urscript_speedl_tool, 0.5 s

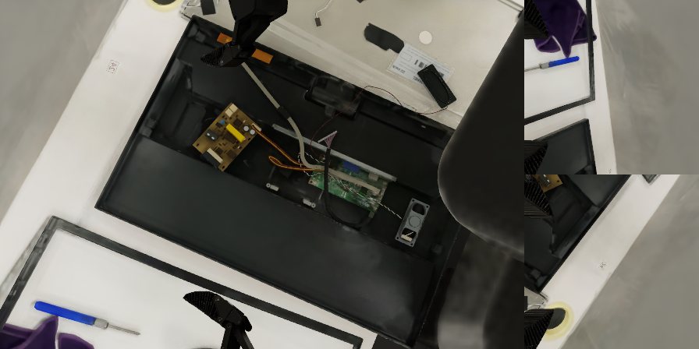R -89 839 367, -61 79 -3, -20 -11 97, 97. L -127 790 -50, -69 57 45, 56 3 83, 105. Camera 980, 0 98 18, 100 0 0

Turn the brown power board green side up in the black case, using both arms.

speedl(in_tool([-0.045, -0.116, 0.027, 0.33, -0.33, -0.48]), a=5) # right
rq_move(34) # right
speedl(in_tool([0.000, 0.000, 0.000, 0.00, 0.00, 0.00]), a=5) # left
rq_move(0) # left
